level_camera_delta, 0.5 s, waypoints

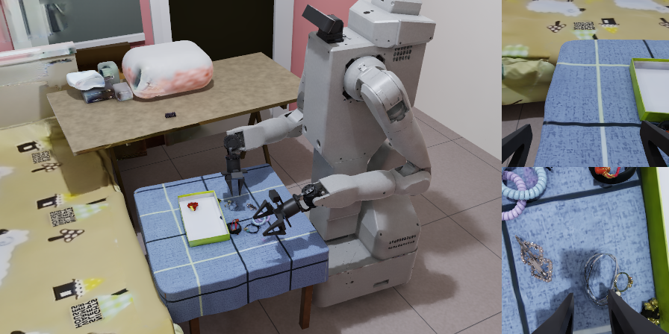R -62 1240 1625, 8 91 -42, -99 0 -17, 28. L 35 1164 1341, -87 38 -32, -35 0 94, 89. Camera 1299, 0 56 83, 100 0 0

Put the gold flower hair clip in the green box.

R502520497500500500496 L501502499
